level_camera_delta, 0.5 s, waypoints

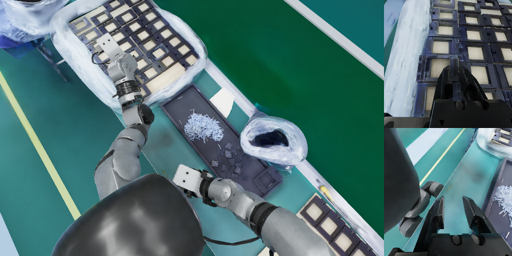R -34 578 41, -68 69 27, 36 -1 93, 34. L -279 612 475, -45 64 62, 76 -8 64, 16. Camera 663, 0 95 31, 100 0 0

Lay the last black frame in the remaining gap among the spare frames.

R500500500500500500501 L502507502493500507484
